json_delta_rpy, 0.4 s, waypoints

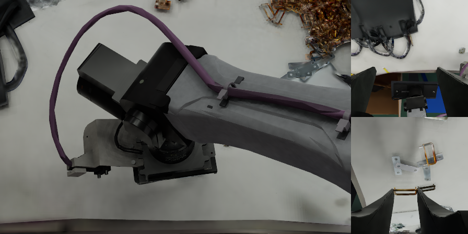R 186 -22 44, 1 0 -100, 99 13 1, 33. L 270 305 306, 44 0 -90, 2 -100 1, 87. Camera 0 -2 703, 35 2 -94, 0 -100 -2

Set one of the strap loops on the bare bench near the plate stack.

{"right": {"position": {"x": 77.7, "y": 49.2, "z": 9.0}, "rotation": {"roll": 0.1, "pitch": -0.4, "yaw": 33.8}, "grip": 0.00}, "left": {"position": {"x": 0.1, "y": 0.1, "z": 0.2}, "rotation": {"roll": 0.0, "pitch": -0.1, "yaw": -0.1}}}
